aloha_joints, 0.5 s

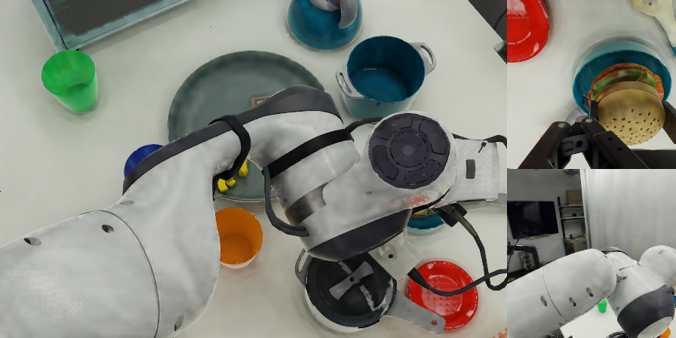R joints -23 69 22 -58 -18 145 -15, 848 -135 71, 37 6 -93, -16 99 0, 61. Camera 485 -282 918, 20 32 -93, 85 -53 0
[-0.409, 1.212, 0.380, -1.009, -0.312, 2.530, -0.265, 0.69]

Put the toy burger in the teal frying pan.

[-0.397, 1.290, 0.382, -0.936, -0.309, 2.566, -0.275, 0.24]
